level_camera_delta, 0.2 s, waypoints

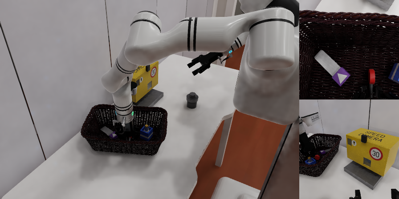R 192 571 1032, -84 53 -15, -18 0 98, 62. L -77 704 721, 3 98 21, 100 -2 -5, 22. Camera 731, 0 58 81, 100 0 0

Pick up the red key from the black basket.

R500500500 L500504501500500499488
